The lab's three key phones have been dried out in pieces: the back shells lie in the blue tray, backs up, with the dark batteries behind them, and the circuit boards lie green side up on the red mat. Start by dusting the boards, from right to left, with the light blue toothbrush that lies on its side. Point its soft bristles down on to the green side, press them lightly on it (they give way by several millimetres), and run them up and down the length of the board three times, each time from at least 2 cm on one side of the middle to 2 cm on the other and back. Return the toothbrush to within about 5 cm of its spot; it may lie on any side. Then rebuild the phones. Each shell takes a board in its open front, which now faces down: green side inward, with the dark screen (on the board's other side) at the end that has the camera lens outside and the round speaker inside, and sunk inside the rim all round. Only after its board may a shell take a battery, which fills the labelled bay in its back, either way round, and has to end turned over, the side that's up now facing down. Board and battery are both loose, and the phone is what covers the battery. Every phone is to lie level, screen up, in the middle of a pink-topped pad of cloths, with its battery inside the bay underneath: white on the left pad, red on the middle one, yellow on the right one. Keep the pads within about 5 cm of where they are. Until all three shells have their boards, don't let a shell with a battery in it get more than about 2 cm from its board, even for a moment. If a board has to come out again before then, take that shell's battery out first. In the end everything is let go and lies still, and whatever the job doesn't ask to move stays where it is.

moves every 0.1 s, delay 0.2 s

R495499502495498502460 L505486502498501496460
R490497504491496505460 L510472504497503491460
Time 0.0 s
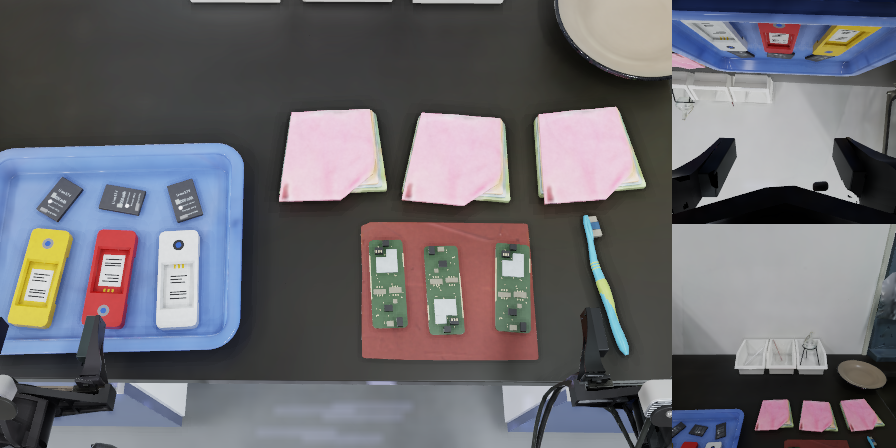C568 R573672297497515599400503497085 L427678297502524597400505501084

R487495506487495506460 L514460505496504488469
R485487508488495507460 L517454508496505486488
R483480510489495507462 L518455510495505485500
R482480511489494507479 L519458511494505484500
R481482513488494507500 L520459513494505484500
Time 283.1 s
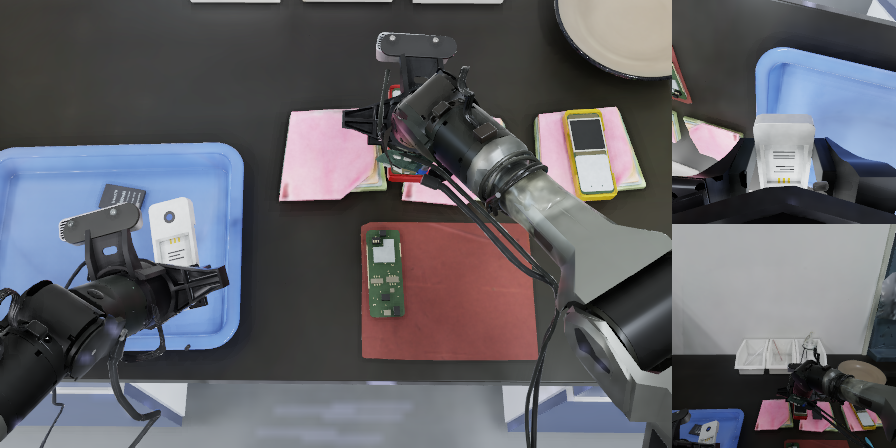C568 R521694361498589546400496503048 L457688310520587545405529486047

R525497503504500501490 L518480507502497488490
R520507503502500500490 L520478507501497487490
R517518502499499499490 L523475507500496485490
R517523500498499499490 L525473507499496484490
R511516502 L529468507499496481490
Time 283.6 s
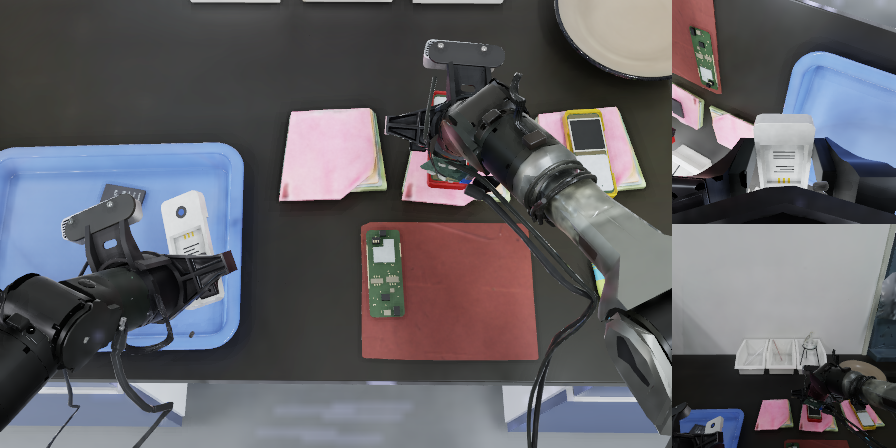C568 R534695359500589546400496507048 L463682310530585544411542480047

R502509504 L532464507498497479490
R496503505 L527470507499497482490
R494502505 L527467506499498482490
R495503505 L528465506499498481490
R495503504 L526467506499498482490
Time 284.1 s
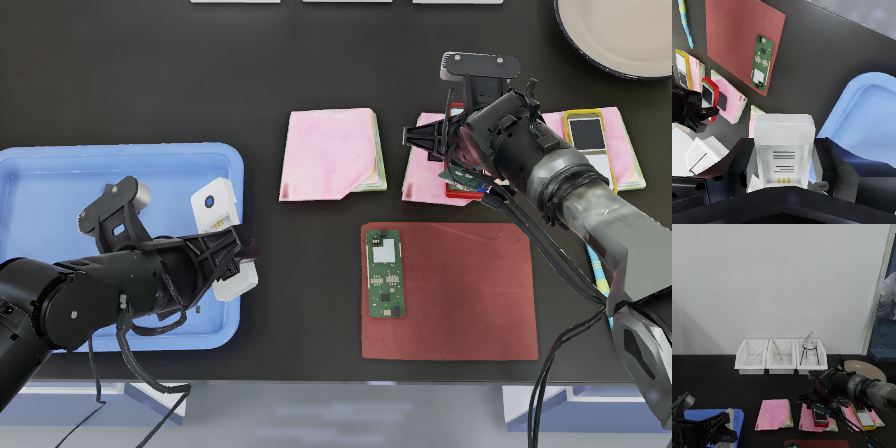C568 R539699358501590544400498507048 L473672310546579540423558474047

R497502503 L527464506499498481490
R498500502 L527461505499498480490
R498498502 L525462505499499481490
R499498501 L525459504499499480490
R499498501 L526456503499500479490
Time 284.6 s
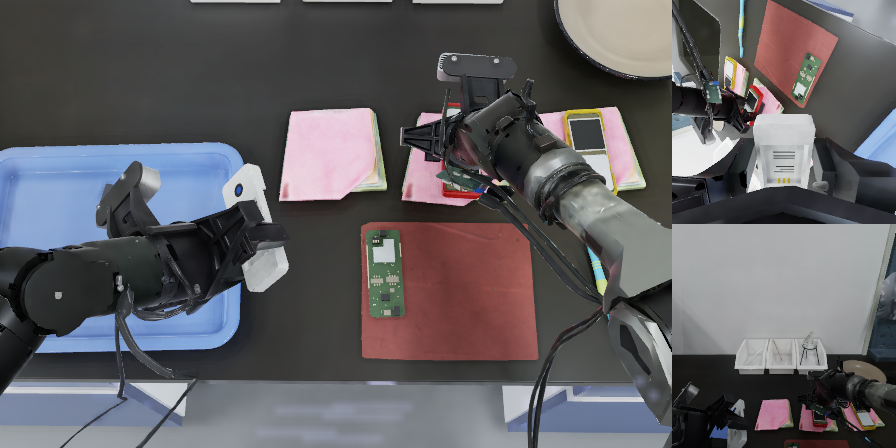C568 R538701358500590544400497506048 L482661309562569537437572471047

R499498501 L524458503499500480490
L523455502499500480490
L523452501499500479490
L522453501499501479490
L521451500499502479490
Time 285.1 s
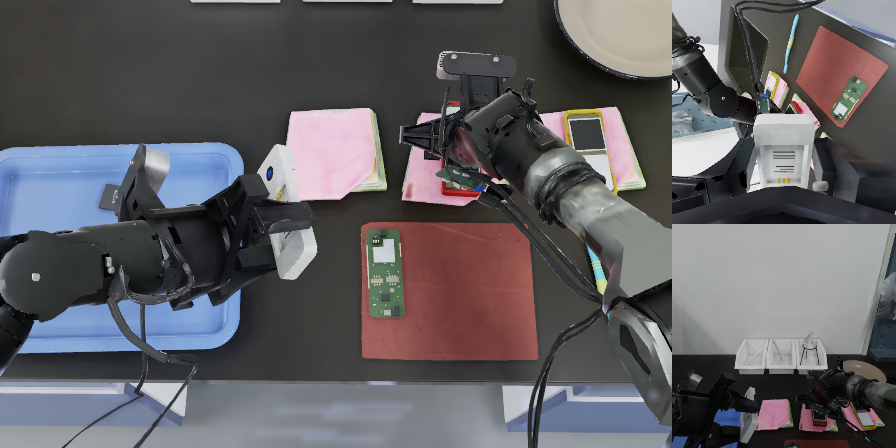C568 R538700359500589545400497506048 L490648308575556535453583470047

L520448498499502478490
L518449498498502479490
L516448497498502478490
L515447496499503478490
L514448496499503479490
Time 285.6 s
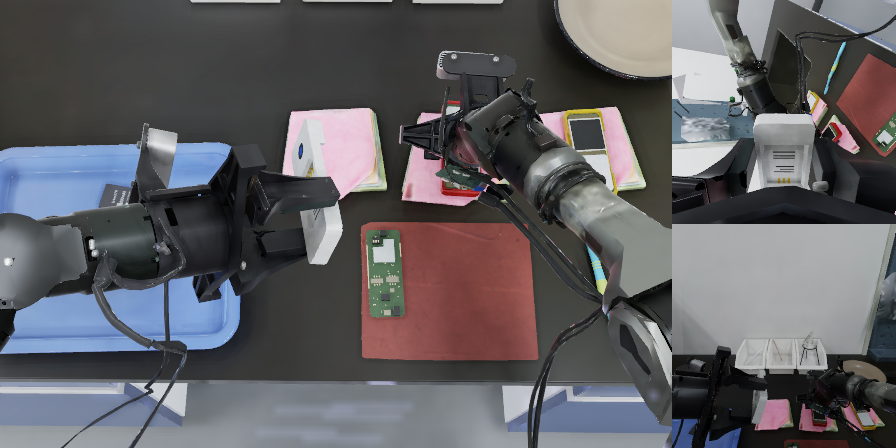C568 R538700359500589545400497506048 L497632306587539531470591470047

L510458498499502483490
L508463498499502485490
L507467498499503486490
L506467498499503486490
L505468498499502487490
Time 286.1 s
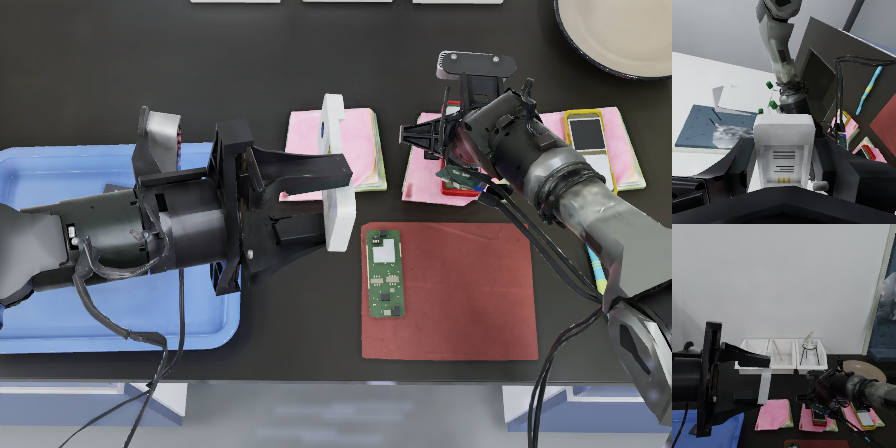C568 R538700359500589545400497506048 L500620304593524528484594471047

L505471499498502488490
L505474499498501488490
L505475499498502489490
L504476500498502489490
L504475500499501489490
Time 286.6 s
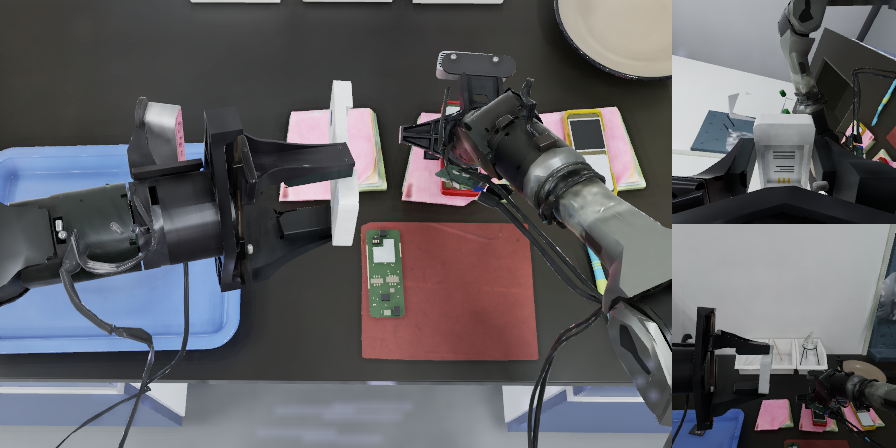C568 R537700359500589545400497506048 L501614303595517526491595471047

L504477500498501489490
L503480500498501491490
L502482501499501492490
L502483502499501492490
L503484501498501492490
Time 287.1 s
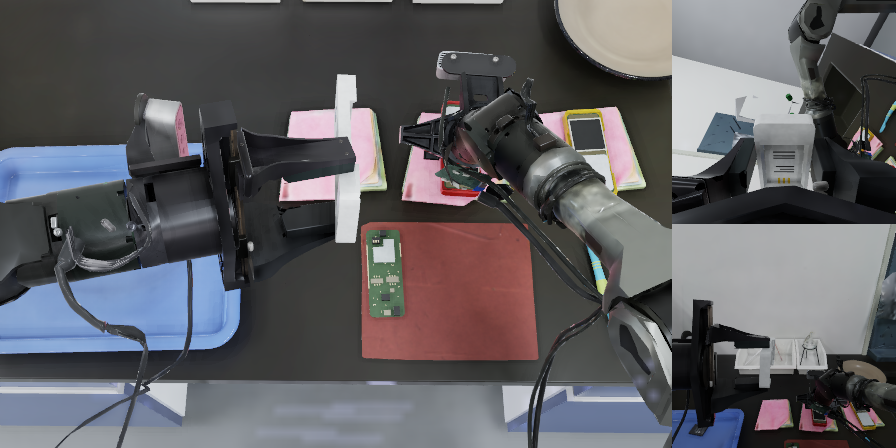C568 R537700359500589545400497506048 L501611302596514525494596471047

L503484501498501492490
L502487501498500493490
L502491501499500495490
L501494501
L500497501
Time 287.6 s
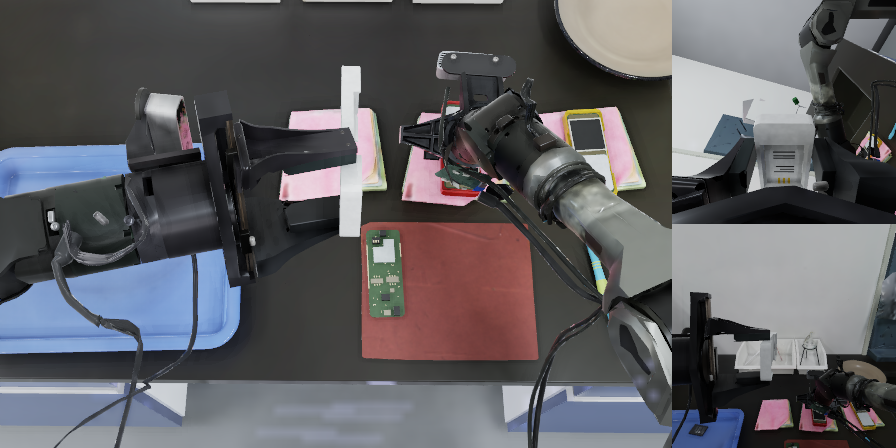C568 R537700359500589545400497506048 L502608302597509524499596471047

hold
hold
hold
hold
hold
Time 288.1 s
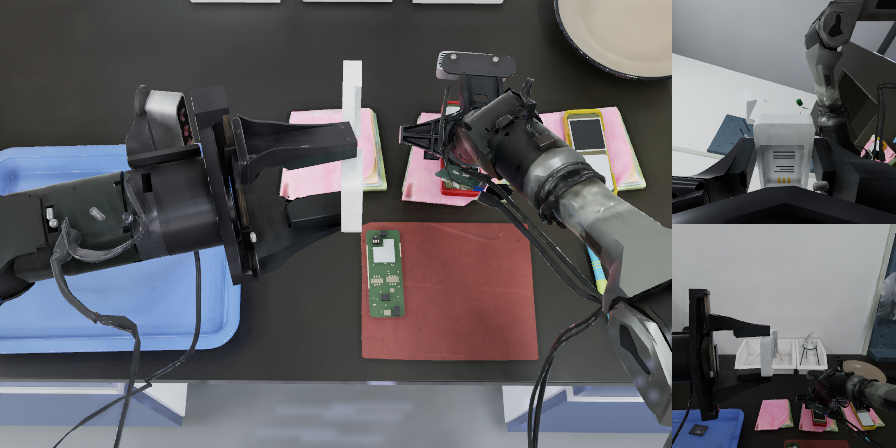C568 R537700359500589545400497506048 L502607302597507525501595470047

hold
R500506501499500499490
R500511501498500499490
R500514501497500498490
R501514500497500498490
R500512500
R501508500
R501507500
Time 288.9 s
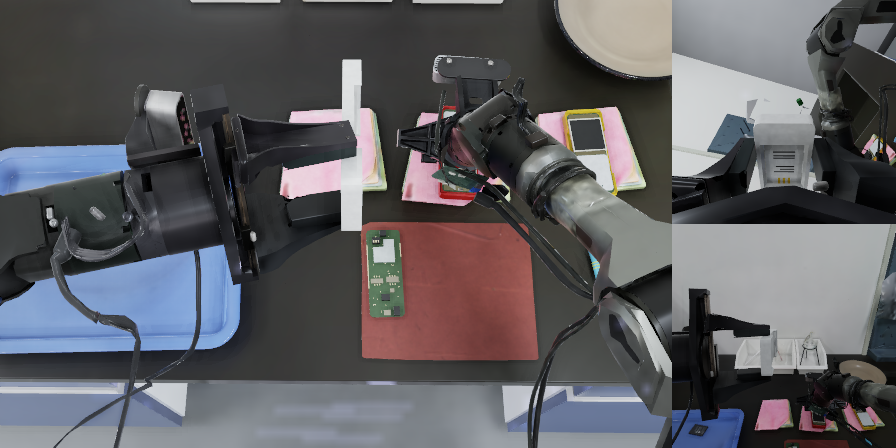C568 R537704359501591542400498506048 L502607303597507525501595470047

R501506501499500499490
R501507500
R501509501499500499490
R501506501
R501504501
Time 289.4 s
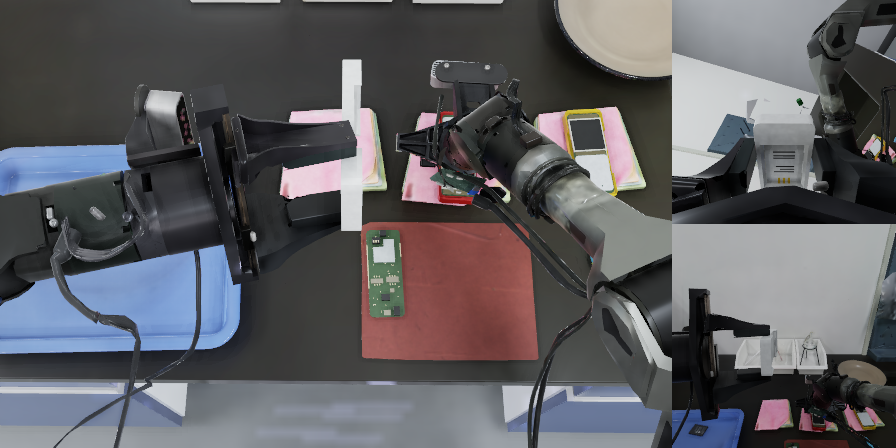C568 R537706359502591541400499506048 L502607303597507525501595470047

R501503501
R501502500
R501502500
R501502501
R501502501
R500502500
hold
R500502500
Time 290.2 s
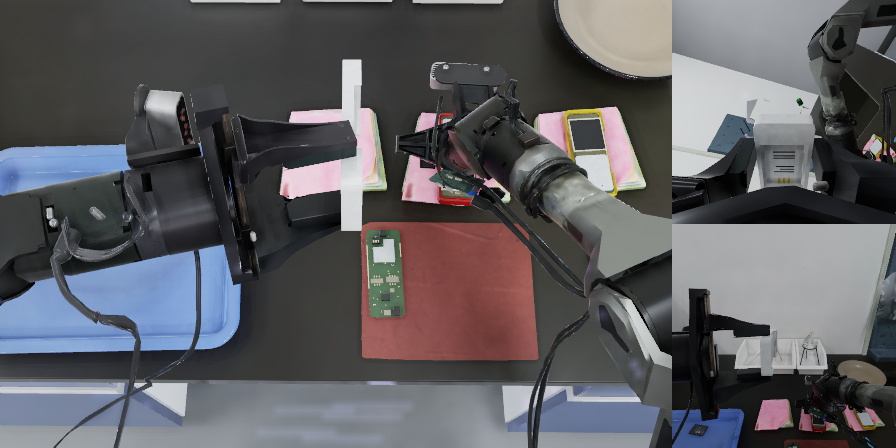C568 R537707359502592540400500506048 L502607303597507525501595470047

R500503500499499499490
R500503500
R500502499
R500502499
R500502499
R500502499
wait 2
R501501499
R501501498
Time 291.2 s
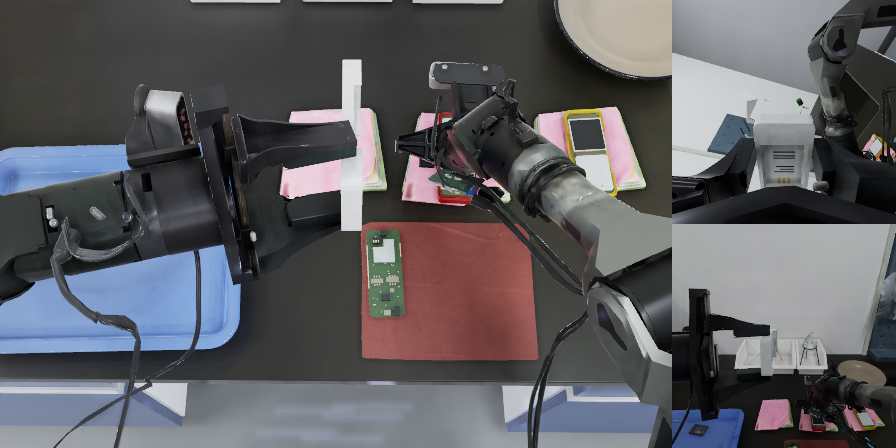C568 R537708359502591541400500505048 L502607303597507525501595470047

R501501499
R501501499
R501501499
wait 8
R501501499500501500526
R501501499500501500526
R500501499500501500522
hold
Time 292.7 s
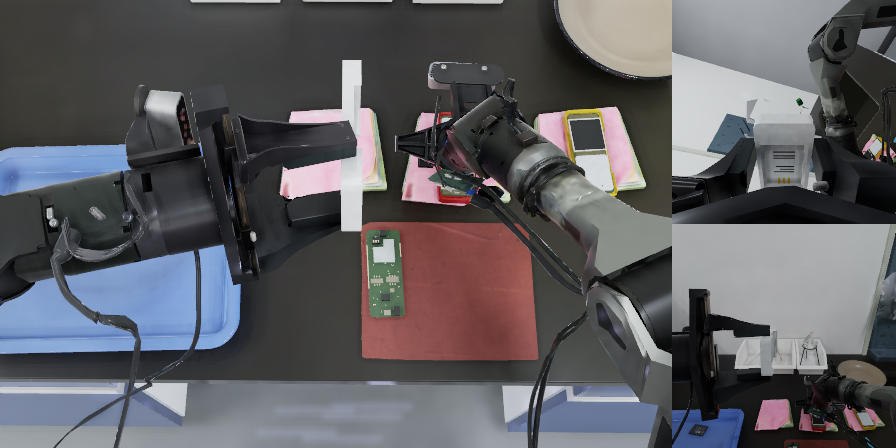C568 R537708359502592540400500505059 L502607303597507525501595470047

hold
hold
hold
R500477500504500503500
R499454499509500506500
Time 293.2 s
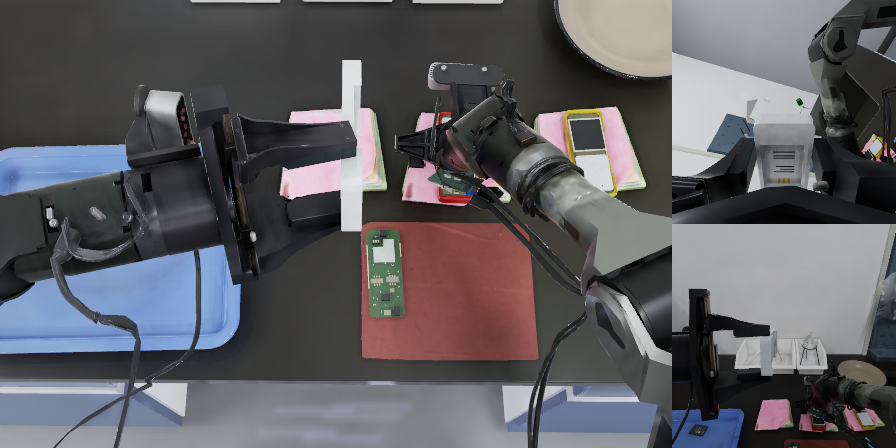C568 R537708359502592540400500506072 L502607303597507525501595470047

R496440493509503512500
R492433489509507518500
R489442484505509521500
R487451481502509523500
R485457480500508524500
